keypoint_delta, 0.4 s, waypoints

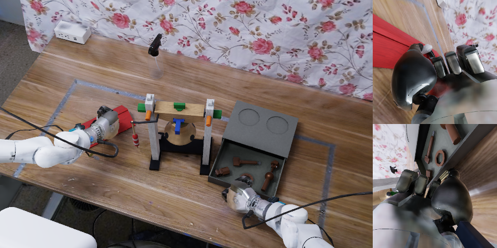R 180 1286 596, 18 81 57, 89 11 -43, 38, tips -1 -148 240, 0 -198 242, 9 -149 145, 31 -152 138, 49 -153 126. L -315 1252 869, -46 51 73, 85 0 53, 18, tips -31 157 224, -30 186 222, -17 159 128, 3 162 122, 21 171 111. Camera 1311, 0 83 56, 100 0 0

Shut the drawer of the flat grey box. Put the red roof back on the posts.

R502500503506501496493499502i500500500m500500500 L500490500493500495508500505l500500500
